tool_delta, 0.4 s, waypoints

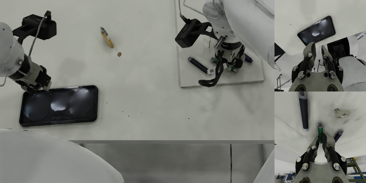R 81 837 497, 1 100 0, 57 0 82, 11. L -337 717 418, 7 98 16, 90 0 -43, 18. Camera 860, -15 87 46, 99 17 0

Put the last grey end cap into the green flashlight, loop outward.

R500500501500500500513 L500500501500500500500
